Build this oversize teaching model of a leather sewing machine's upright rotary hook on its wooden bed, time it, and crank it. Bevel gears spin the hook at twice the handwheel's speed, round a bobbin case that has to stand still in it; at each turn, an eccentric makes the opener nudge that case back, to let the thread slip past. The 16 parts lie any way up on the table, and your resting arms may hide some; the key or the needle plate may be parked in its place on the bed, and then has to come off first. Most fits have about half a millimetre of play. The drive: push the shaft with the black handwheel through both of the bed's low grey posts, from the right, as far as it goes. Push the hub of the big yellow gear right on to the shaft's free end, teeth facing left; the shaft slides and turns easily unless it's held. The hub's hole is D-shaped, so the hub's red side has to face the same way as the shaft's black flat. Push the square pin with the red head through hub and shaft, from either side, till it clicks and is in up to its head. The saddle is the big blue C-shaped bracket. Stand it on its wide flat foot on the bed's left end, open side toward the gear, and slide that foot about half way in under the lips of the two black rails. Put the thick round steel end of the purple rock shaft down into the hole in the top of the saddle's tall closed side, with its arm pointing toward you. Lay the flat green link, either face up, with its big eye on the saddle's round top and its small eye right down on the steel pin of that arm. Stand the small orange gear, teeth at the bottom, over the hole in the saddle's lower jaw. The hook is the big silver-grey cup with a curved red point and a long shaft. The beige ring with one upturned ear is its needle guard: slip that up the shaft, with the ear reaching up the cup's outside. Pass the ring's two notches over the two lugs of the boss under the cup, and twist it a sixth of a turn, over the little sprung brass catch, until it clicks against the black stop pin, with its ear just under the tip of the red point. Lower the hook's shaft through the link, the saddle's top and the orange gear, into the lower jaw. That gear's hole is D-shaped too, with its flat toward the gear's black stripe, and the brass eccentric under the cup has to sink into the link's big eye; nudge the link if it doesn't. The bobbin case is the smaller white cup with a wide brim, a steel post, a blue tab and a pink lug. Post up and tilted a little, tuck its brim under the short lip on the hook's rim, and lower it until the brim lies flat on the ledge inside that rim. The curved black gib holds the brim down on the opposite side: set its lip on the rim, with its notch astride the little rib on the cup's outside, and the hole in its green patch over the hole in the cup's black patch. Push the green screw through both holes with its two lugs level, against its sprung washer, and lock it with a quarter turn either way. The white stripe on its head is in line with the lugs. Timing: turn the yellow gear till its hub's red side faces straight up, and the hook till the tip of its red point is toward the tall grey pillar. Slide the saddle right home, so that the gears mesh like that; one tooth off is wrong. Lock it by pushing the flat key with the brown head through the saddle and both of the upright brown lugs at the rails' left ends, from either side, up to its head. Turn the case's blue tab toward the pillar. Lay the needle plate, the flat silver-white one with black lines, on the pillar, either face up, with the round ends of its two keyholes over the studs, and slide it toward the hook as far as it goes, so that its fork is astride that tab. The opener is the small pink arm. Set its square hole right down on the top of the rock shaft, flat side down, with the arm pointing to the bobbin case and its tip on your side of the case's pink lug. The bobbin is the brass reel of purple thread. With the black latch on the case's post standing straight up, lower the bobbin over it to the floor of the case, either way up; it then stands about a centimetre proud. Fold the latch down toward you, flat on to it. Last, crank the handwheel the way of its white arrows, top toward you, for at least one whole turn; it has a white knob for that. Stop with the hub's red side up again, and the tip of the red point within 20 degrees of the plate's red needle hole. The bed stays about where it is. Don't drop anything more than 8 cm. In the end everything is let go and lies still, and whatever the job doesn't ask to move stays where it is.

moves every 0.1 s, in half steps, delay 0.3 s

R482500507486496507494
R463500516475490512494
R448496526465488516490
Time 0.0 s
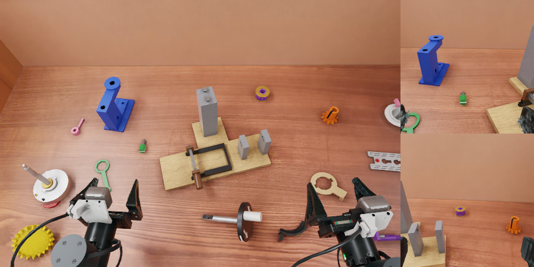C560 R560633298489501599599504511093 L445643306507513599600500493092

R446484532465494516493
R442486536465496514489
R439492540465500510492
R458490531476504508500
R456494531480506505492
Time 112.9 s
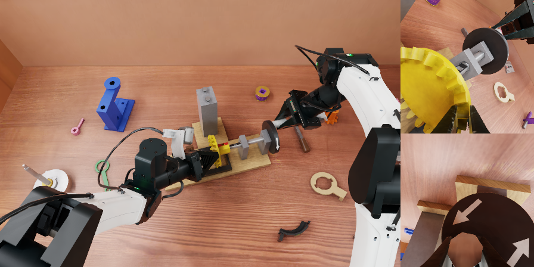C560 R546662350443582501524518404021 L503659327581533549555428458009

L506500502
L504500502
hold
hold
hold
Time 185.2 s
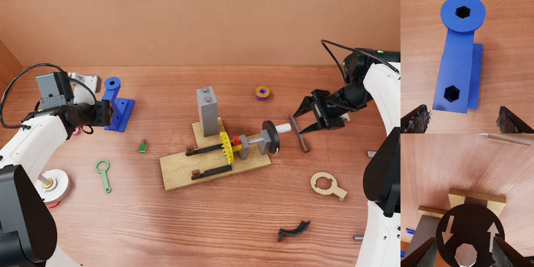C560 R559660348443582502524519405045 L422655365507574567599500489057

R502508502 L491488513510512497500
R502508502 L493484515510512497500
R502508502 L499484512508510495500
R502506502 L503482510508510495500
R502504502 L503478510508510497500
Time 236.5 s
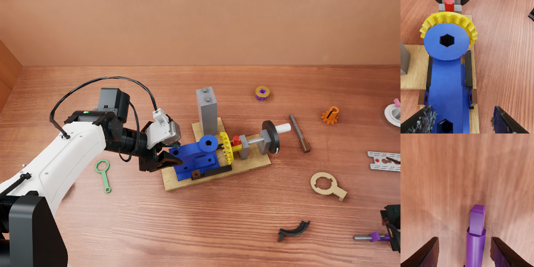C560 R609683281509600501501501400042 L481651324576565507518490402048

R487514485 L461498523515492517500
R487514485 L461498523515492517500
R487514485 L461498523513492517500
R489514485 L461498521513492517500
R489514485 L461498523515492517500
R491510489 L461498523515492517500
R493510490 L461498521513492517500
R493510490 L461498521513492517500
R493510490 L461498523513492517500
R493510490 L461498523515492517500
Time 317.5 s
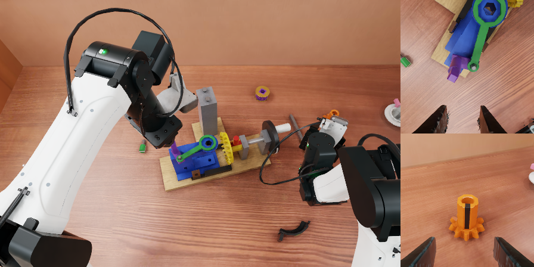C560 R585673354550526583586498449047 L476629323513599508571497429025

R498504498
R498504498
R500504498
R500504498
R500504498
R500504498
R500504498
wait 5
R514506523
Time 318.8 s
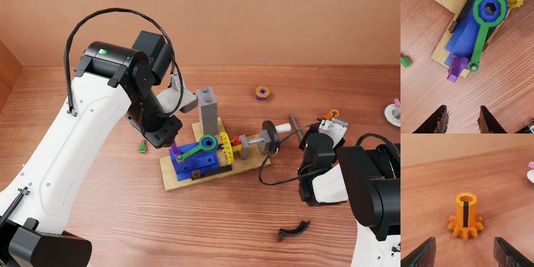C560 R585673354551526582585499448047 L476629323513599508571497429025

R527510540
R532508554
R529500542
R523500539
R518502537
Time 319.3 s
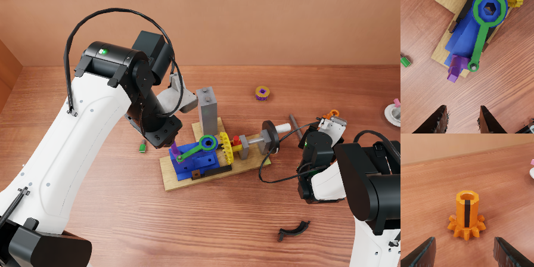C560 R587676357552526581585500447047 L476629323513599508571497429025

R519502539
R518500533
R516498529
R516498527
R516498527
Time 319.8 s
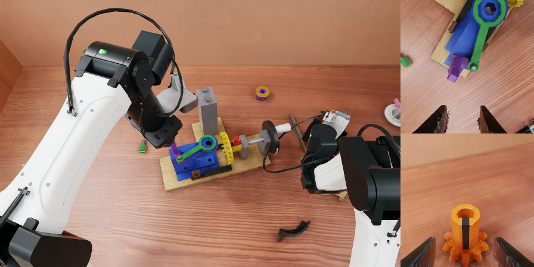C560 R590677362552526582584501446047 L476629323513599508571497429025

R516498527
R514498525
R511496521
R509496515
R509496513
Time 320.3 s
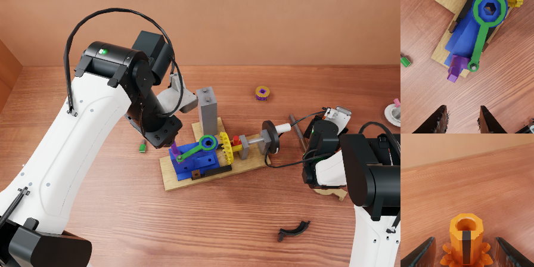C560 R592678365551526582584501447047 L476629323513599508571497429025

R509496513
R509494513
R509494513
R509494513
R509492513
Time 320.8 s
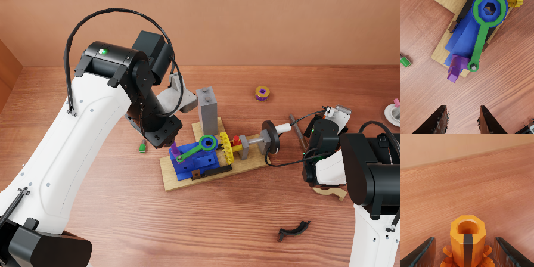C560 R592678366551526582585501447047 L476629323513599508571497429025

R509494511
R509494511
R509494511
R509494511
R509494511
R507494510
R503496508
R500498504
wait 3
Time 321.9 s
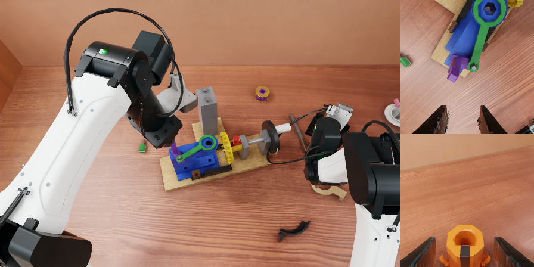C560 R593677367551526582585500447047 L476629323513599508571497429025

hold
R502500500502502502460
R500500500502502502460
R500500500502502502476
R500500502500500500477
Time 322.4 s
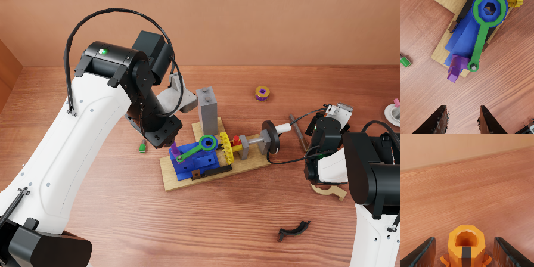C560 R593677367551526582585499448025 L476629323513599508571497429025

R500500502500500500477
R500500502502500500477
hold
hold
hold
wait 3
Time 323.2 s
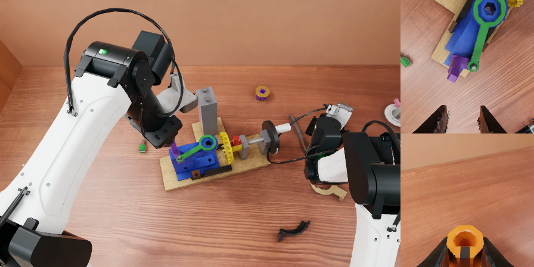C560 R593677368551526582585500448024 L476629323513599508571497429025

hold
R494470498
R490442497
R473412486500494500490
R456384475504490500490
R437360464510484499490
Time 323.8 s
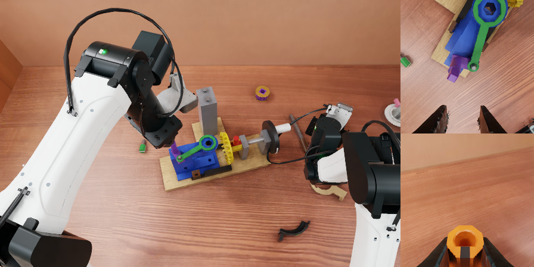C560 R593677367551528582585499448024 L476629323513599508571497429025

R421358459510480501490
R417364453508478501490
R418370449506478500490
R416376445506478500490
R414382440506478500490
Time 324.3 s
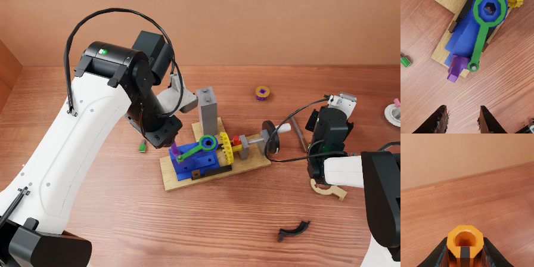C560 R583656362543528585589499455024 L476629323513599508571497429025

R416406439506478500490
R422428441506480500490
R428450443502480500490
R428468441500480500490
R426472439502480500490
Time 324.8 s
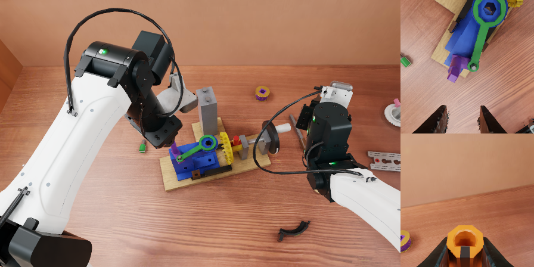C560 R567635353530526592595500468024 L476629323513599508571497429025

R424478437504480500490
R426486435502480500490
R429492435502482500490
R431496434502484500490
R459498451502492500490
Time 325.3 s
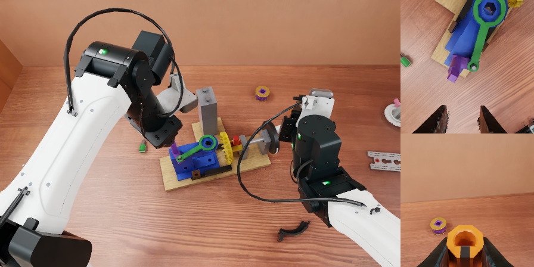C560 R550630343515526595599500484024 L476629323513599508571497430025

R463498450500492500490
R456498447500490500490
R440496438502486502490
R463496452502492502490
R465500452502494502490
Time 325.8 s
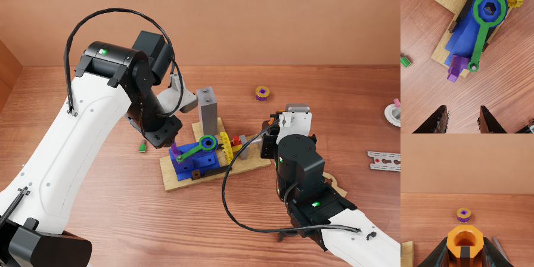C560 R537630335504526596600498497024 L476629323513599508571497430025

R458502447502492502490
R442500438502486502490
R467498454502492504490
R469502454500494504490
R460506449500492502490
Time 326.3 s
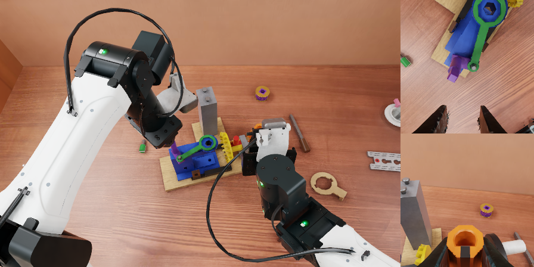C560 R523630326492525596600498509024 L476629323513599508571497430025

R444508440500486502490
R450526443502488502490
R456544449502490502490
R461560454500492500490
R478582465496496498490
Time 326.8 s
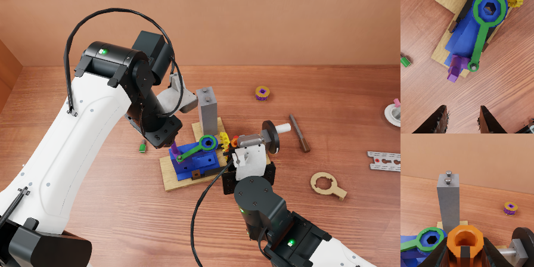C560 R510630318481524595598499520024 L476629323513599508571497430025

R494590476
R505598482496502496490
R509598485496502496490
R511586487
R513574489
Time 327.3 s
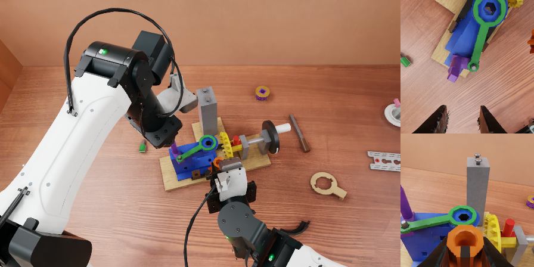C560 R503644313475522594597500526024 L476629323513599508571497430025

R515560489
R515550491
R515534491
R512528493
R510520495
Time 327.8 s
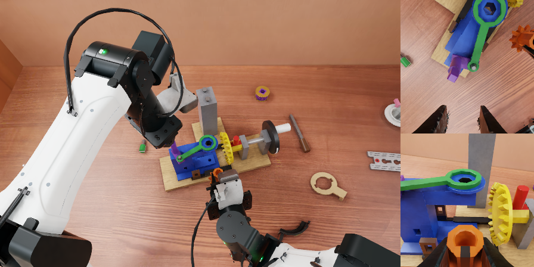C560 R502657313475523594597500526024 L476629323513599508571497430025

R508522497
R508520499
R508518501
R506514504
R504510502
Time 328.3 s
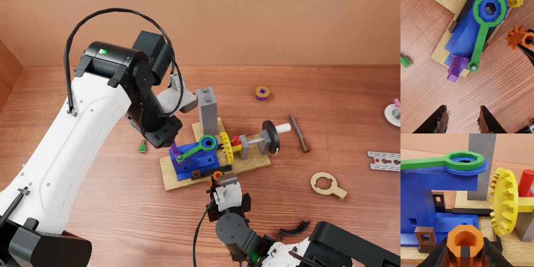C560 R503662313475524594597499526024 L476629323513599508571497430025

R504504500
R502496500
R502492500
R502492500
R502492500
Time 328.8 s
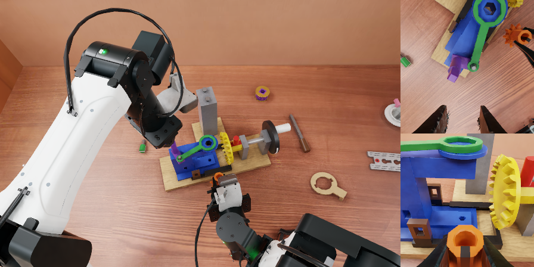C560 R503665314476525594597498526024 L476629323513599508571497430025

R502492500
R502492500
R502492500
R502492500
R502494498
R502494498
R502494498
R502494498
R502494498
R502494498
R502494498
R502494498
R502496498
R502496498
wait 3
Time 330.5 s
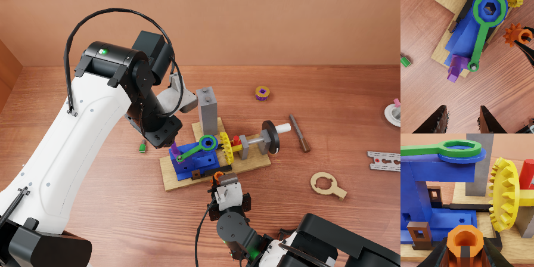C560 R503664314476524594597499525024 L476629323513599508571497430025

hold
R500504504
R499506508
R499506512
R495506516
R491508519498500500490
R487508519
R485510521
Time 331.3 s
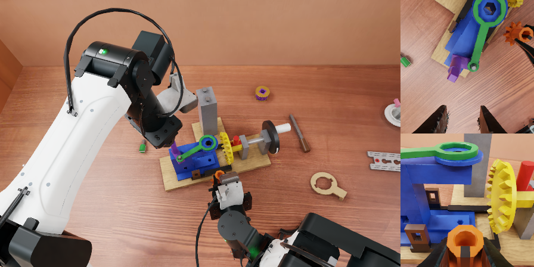C560 R504664315476524594597500525024 L476629323513599508571497430026

R485516521
R487518519496498496490
R487518521496498496490
R485518521
R485518521
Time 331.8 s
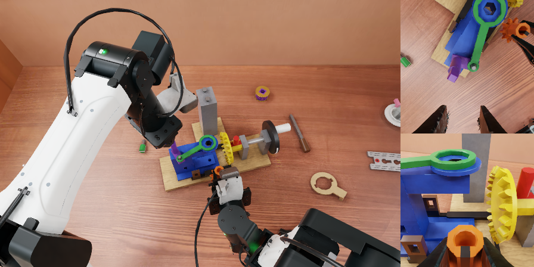C560 R503664318476523594597501524024 L476629323513599508571497430026

R485522519
R487522521496498496490
R487520521496500496490
R487520521
R487520521
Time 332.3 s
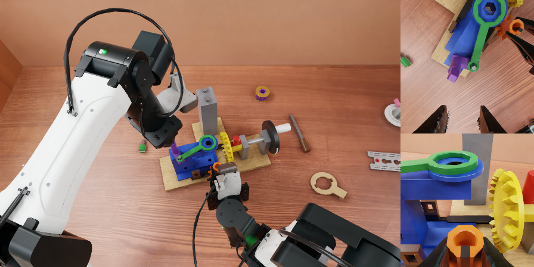C560 R502664321476524594597502525024 L476629323513599508571497430026

R489520521
R487520521498498494490
R487520521498498494490
R487520521498498494490
R487522521498498494490
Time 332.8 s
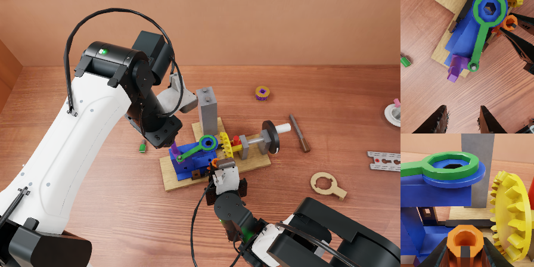C560 R501664324476524594597503524024 L476629323513599508571497430026

R485522521498498494490
R485522519498498494490
R485522521498498494490
R487522521498498494490
R487522521496498494490
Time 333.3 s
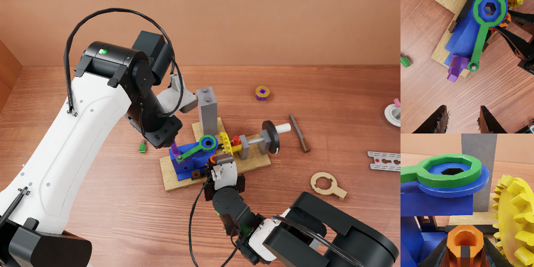C560 R500665327476524594597503524024 L476629323513599508571497430026

R487522519495498492490
R485522521498498494490
R485522521
R485524521498498494490
R485520521
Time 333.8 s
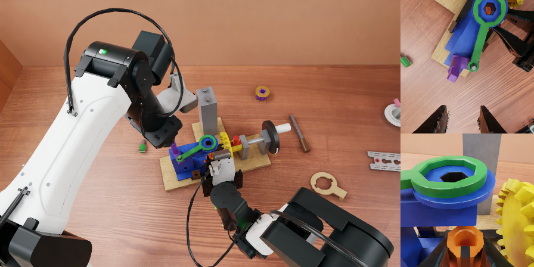C560 R499665330476524594597503524024 L476629323513599508571497430026

R485520521498498494490
R489522515498498494490
R491522511498498494490
R492522507498498494490
R493520509498500494490
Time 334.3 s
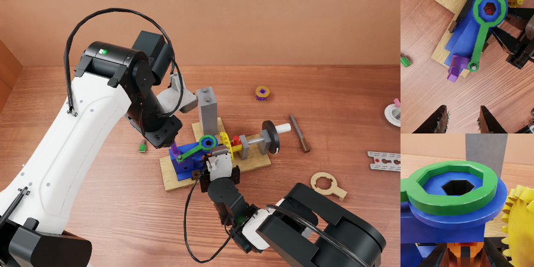C560 R498666332476524594597503524024 L476629323513599508571497430026

R493520509498500494490
R493518509498500494490
R494520506498500494490
R494520506498500494490
R494520506498500494490
R494520506498500494490
R494520506498500494490
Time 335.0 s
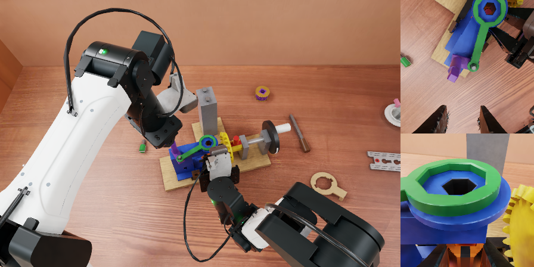C560 R498666333475524594597503525024 L476629323513599508571497430026

R494520506498500494490
R494516506
R496508504
hold
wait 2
R498506502502502496490
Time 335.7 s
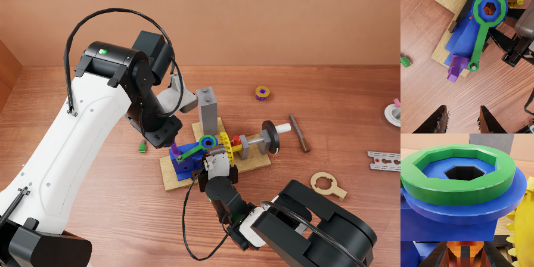C560 R497668333476526594597501525024 L476629323513599508571497430026

R498512500502504494490
R500512500502504494490
R502504500
hold
hold
hold
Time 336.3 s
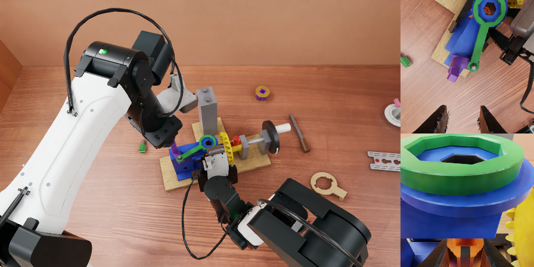C560 R497670334478526594597499523024 L476629323513599508571497430026

hold
hold
hold
hold
hold
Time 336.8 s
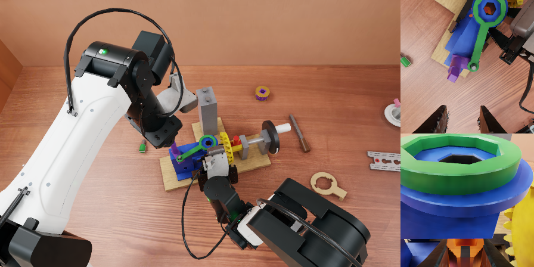C560 R497670334479526594597498522024 L476629323513599508571497430026

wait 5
R502502502
R504504504
R504506502
R504508502
R504508502
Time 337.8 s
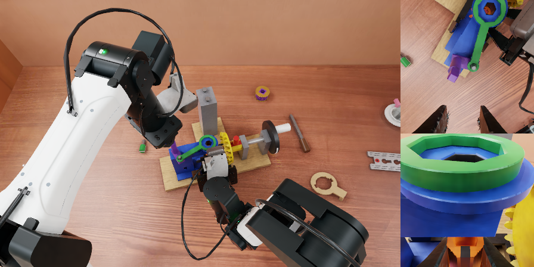C560 R497670334479525594597498522024 L476629323513599508571497430026

R504508502
R504508502
R504508502
R504508500
R502508498
